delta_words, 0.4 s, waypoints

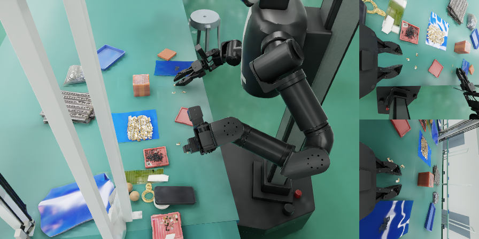R -21 1062 1281, -86 46 -24, -27 0 96, 31. L 50 1002 781, -16 85 50, 95 0 30, 33. Camera 1083, 0 73 69, 100 0 0

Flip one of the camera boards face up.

R right 1 down 16 cw 1 close 1 L right 0 close 1
